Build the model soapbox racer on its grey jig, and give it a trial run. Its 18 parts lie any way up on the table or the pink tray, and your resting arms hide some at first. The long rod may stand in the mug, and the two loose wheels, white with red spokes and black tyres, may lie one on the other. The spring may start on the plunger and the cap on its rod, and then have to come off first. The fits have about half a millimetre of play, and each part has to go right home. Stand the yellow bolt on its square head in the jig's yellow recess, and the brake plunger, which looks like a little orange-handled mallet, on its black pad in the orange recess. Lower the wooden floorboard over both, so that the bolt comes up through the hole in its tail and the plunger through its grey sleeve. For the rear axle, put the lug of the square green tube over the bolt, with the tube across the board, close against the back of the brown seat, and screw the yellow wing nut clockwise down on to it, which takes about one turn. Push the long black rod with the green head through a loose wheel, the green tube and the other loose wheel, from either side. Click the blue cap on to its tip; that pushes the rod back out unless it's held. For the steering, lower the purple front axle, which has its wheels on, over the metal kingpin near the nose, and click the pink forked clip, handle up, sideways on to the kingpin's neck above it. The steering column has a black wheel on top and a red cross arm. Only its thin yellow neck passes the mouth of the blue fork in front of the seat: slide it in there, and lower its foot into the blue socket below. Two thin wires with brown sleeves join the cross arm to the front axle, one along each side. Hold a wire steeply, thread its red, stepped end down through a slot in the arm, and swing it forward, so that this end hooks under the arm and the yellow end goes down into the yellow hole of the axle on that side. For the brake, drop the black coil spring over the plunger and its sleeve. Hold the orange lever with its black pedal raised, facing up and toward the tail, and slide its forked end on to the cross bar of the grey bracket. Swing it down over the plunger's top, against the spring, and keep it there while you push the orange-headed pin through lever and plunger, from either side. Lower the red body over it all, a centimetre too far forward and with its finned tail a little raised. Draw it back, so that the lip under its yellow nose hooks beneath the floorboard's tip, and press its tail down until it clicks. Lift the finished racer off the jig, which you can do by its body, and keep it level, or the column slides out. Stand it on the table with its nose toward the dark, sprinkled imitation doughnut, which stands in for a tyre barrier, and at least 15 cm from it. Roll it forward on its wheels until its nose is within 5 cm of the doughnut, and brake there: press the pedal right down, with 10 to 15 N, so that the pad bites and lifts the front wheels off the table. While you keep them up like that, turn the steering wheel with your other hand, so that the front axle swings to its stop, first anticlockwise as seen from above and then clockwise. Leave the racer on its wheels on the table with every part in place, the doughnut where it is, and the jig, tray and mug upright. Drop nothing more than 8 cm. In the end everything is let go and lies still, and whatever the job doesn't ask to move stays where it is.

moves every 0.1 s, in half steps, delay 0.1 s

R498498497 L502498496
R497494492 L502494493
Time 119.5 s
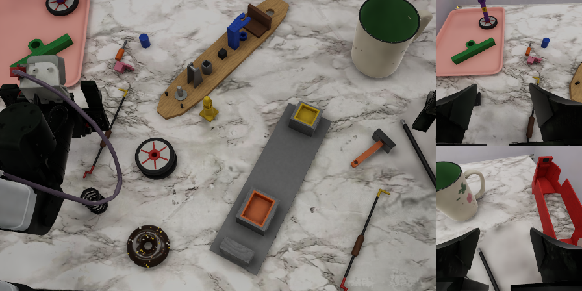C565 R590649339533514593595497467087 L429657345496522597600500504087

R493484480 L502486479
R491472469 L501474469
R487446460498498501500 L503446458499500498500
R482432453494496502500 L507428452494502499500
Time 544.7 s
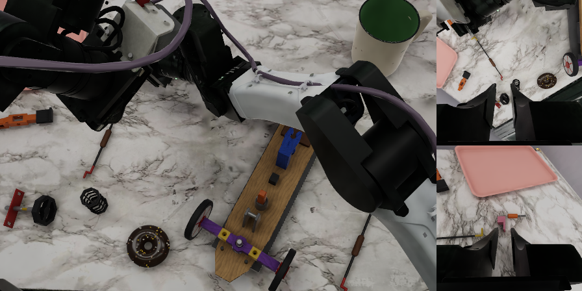C565 R451656370413521546541476588021 L454621319524590537570511429023

R504506499
R504506499
R503506500
R503506500
R502506499
R502506499
R497510500
R494516502499502498500
R488526507
R486530511
R487526512499504498500
R486522511
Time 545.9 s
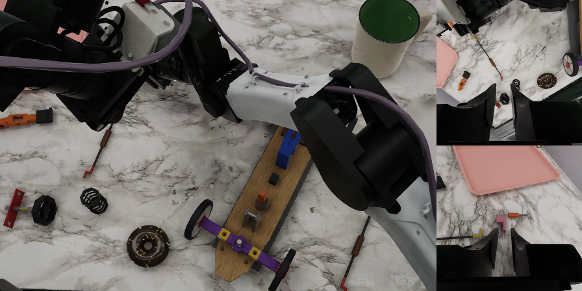C565 R450660371413521545541477588021 L454621319524590537570511429023

R487514510
R486510508
R488512504
R487514502
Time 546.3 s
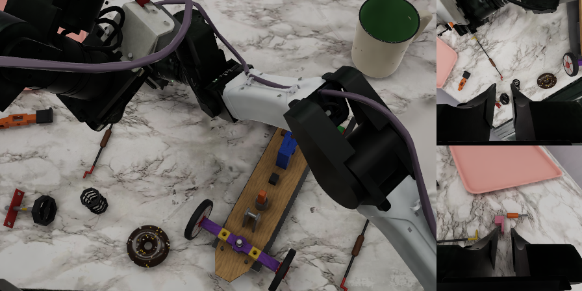C565 R449663373414521546541476588021 L454621319524590537570511429023

R486516501
R486512501
R489510498
R489504496
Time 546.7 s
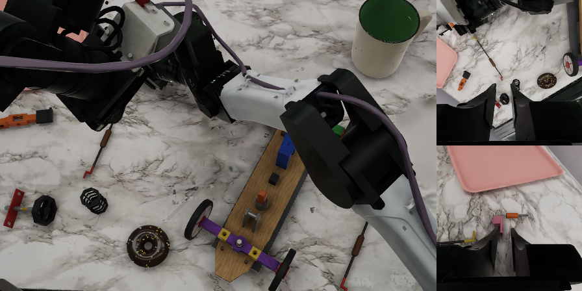C565 R448665374414522546541476588021 L454621319524590537570511429023

R491500494
R491498494
R491498494
R491498494
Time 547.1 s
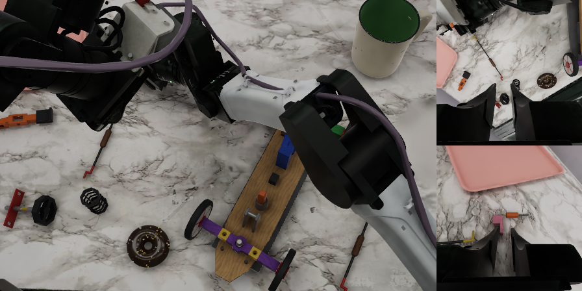C565 R448665374414522547542476588021 L454621319524590537570511429023

R492500496
R496502498
hold
R504504502
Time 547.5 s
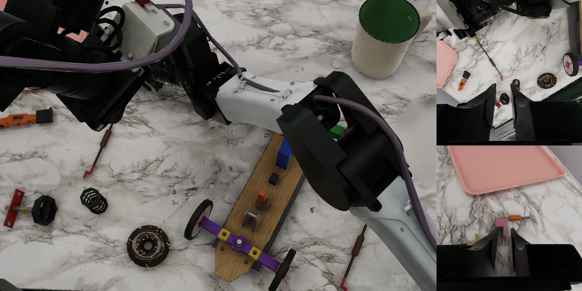C565 R446665373414522547542476588021 L454621319524590537570511429023

R503502500
hold
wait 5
R503502500499500498479
R503502500499500498479
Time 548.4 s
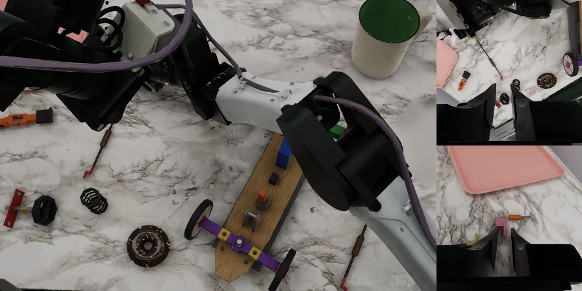C565 R446665373414522547542476588017 L454621319524590537570511429023

R503502500499500498488
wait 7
R500494500 L504498499503502500500
R500488500 L509498498507506500500
R506472501 L516494498517512500500
R510458503 L523490498528518497500
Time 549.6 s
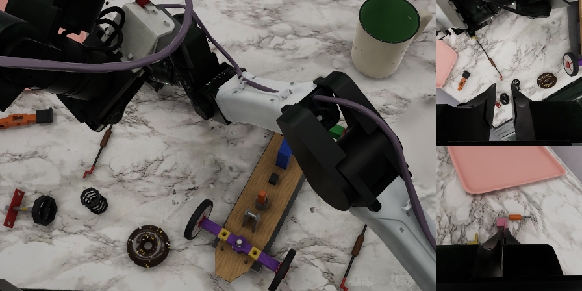C565 R446665373414522547542476588003 L453621319523590537570511429023

R518438497497498500498 L541474501550530493504
R523420488494496499498 L553458507566540488500
R544402475493490500498 L567448512584548484505
R559384465491486502498 L576440521594552484500
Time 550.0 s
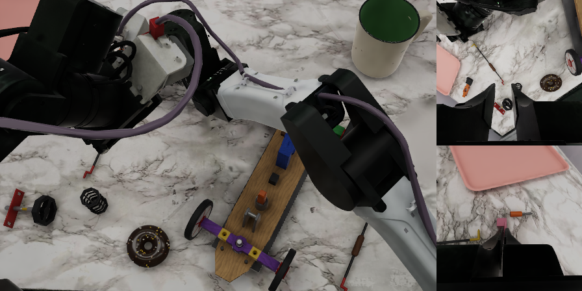C565 R448664371415528545540479589003 L456624315529584546559522422026

R577366452488480504498 L584436524600556482500
R587360442485476506498 L586426528606556480500
R599360428481472504498 L589420528609558478500
R604368416477468502498 L591410524610558477500
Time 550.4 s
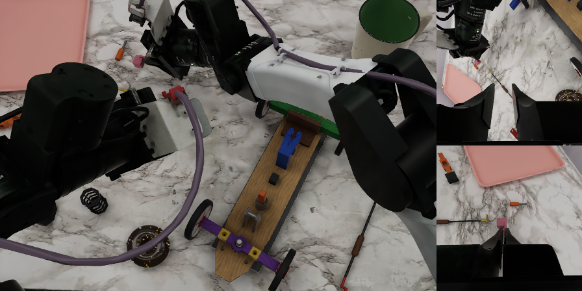C565 R461650366413533538535487593003 L464626316548562562538549422028

R608378408473466501498 L591400521609558475500
R611386401470462497498 L589392515608558474500
R612398396469462496498 L586390508602558473500
R612406390468460494498 L583390500596556475500
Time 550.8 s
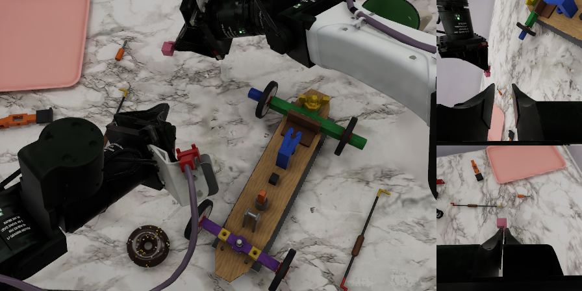C565 R478631358410537524525499597003 L472626320567534566521577439028

R603408394469462496498 L575398503580546477500
R592400400474464499498 L564404509569538478500
R575406411480468503498 L554410512553528477500
R562420416482472503498 L544422515542520479500
